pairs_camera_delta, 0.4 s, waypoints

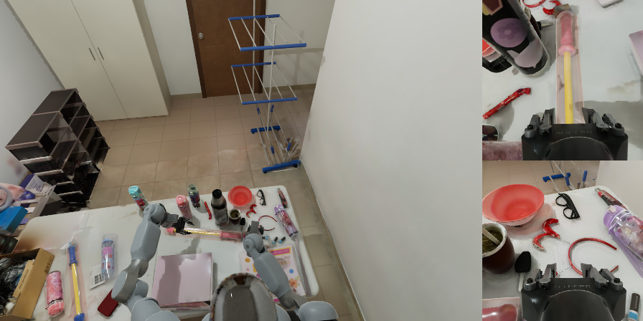R 97 396 1409, 14 -3 99, 98 11 -14, 41. L -293 413 1384, 51 46 73, -11 87 -48, 47. Camera 1375, -3 -68 -73

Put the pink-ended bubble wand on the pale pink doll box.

R: position x=+0 y=+0 z=+0 rotation rx=-0.1 ry=+0.1 rz=-0.1 grip=-2 | L: position x=+37 y=+34 z=+48 rotation rx=-0.1 ry=-0.4 rz=-0.4 grip=-1
